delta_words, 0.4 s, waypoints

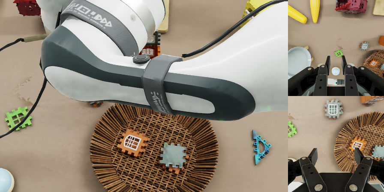R -106 687 421, 0 100 3, 100 0 -3, 72. L -305 555 576, -1 100 -3, 100 1 1, 28. Camera 867, 0 86 51, 100 0 0

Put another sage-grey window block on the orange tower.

R left 10 down 88 away 80 tipnear 2 cw 1 open 1 L right 1 down 4 away 5 tipaway 2 tipright 1 open 1
